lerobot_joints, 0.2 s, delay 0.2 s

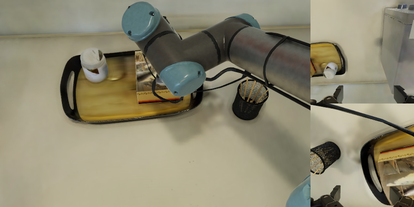R joints 121 -68 93 -121 -119 42, 545 -71 172, 33 -38 -87, 27 92 -30, 87. L joints 73 -126 111 -102 -82 -15, 372 464 424, 48 0 -88, 0 100 0, 88. Camera 0 0 855, 53 3 -85, 1 -100 -2
{"right_j1.pos": 120.7, "right_j2.pos": -67.8, "right_j3.pos": 93.1, "right_j4.pos": -121.0, "right_j5.pos": -119.5, "right_j6.pos": 42.1, "right_grip.pos": 99, "left_j1.pos": 73.2, "left_j2.pos": -126.3, "left_j3.pos": 111.2, "left_j4.pos": -102.4, "left_j5.pos": -82.3, "left_j6.pos": -14.5, "left_grip.pos": 100}

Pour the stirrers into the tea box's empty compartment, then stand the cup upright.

{"right_j1.pos": 124.8, "right_j2.pos": -63.2, "right_j3.pos": 116.7, "right_j4.pos": -150.4, "right_j5.pos": -145.4, "right_j6.pos": 71.1, "right_grip.pos": 99, "left_j1.pos": 73.2, "left_j2.pos": -126.3, "left_j3.pos": 111.2, "left_j4.pos": -102.4, "left_j5.pos": -82.3, "left_j6.pos": -14.5, "left_grip.pos": 100}
